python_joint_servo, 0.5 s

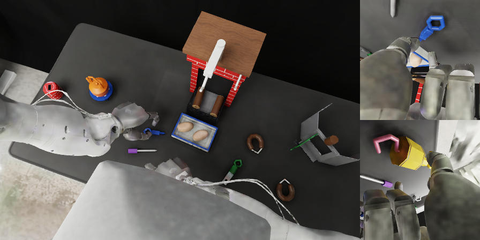R joints 58 -34 -10 105 -119 4 -22, 240 79 64, -17 29 -94, -85 -53 -1, 65, tips -55 -60 199, -53 -136 198, -22 -78 96, -3 -81 91, 17 -87 82. L joints 94 -40 -54 90 -81 -38 -15, 405 151 48, 2 -34 -94, 99 -9 6, 24, tips -41 86 193, -40 117 193, -17 82 97, 2 84 90, 22 86 82. Camera 197 -12 875, 30 9 -95, 28 -96 0
right.servo_j([1.021, -0.585, -0.179, 1.830, -2.076, 0.075, -0.388])
right.gripper.move(0.065)
right.move_thumb(-0.055, -0.060, 0.199)
right.move_index(-0.053, -0.136, 0.198)
right.move_middle(-0.022, -0.078, 0.096)
right.move_ring(-0.003, -0.081, 0.091)
right.move_little(0.017, -0.087, 0.082)
left.servo_j([1.644, -0.698, -0.948, 1.574, -1.410, -0.659, -0.264])
left.gripper.move(0.024)
left.move_thumb(-0.041, 0.086, 0.193)
left.move_index(-0.040, 0.117, 0.193)
left.move_middle(-0.017, 0.082, 0.097)
left.move_ring(0.002, 0.084, 0.090)
left.move_little(0.022, 0.086, 0.082)

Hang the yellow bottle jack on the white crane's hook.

right.servo_j([0.968, -0.507, -0.207, 1.699, -2.116, 0.009, -0.373])
right.gripper.move(0.068)
right.move_thumb(-0.055, -0.061, 0.199)
left.gripper.move(0.027)
left.move_thumb(-0.041, 0.087, 0.193)
left.move_index(-0.039, 0.116, 0.193)
